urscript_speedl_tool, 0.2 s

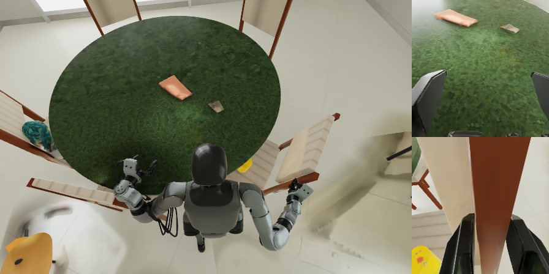R 433 982 276, 44 33 83, 80 28 -53, 23. L -279 809 332, 33 28 90, 94 -7 -32, 82. Camera 1029, -2 88 48, 100 2 0

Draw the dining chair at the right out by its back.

speedl(in_tool([0.007, 0.082, -0.046, -0.01, 0.00, 0.03]), a=5) # right
rq_move(255) # right
speedl(in_tool([0.000, 0.000, 0.000, 0.00, 0.00, 0.00]), a=5) # left
rq_move(0) # left
